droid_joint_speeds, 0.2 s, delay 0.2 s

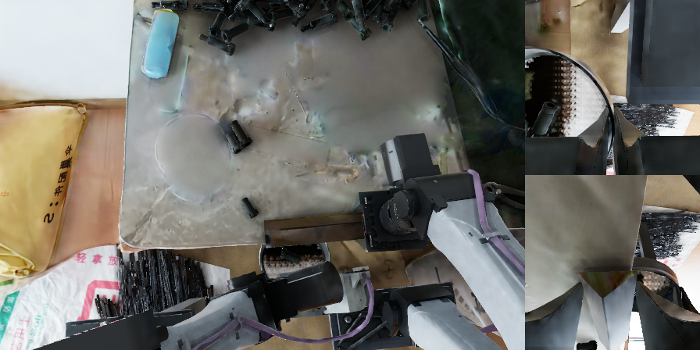R joints 2 71 31 -51 2 94, 158 -193 19, -1 -2 -100, -100 4 1, 51. L joints -77 99 33 9 8 7, 48 -82 -41, -3 -55 -84, -100 -3 6, 5. Camera 102 -4 704, 24 -2 -97, -10 -100 0

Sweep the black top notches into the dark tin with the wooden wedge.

[0.00, 0.00, 0.00, 0.00, 0.00, 0.00, 0.89, 0.00, 0.00, 0.00, 0.00, 0.00, 0.00, 1.00]
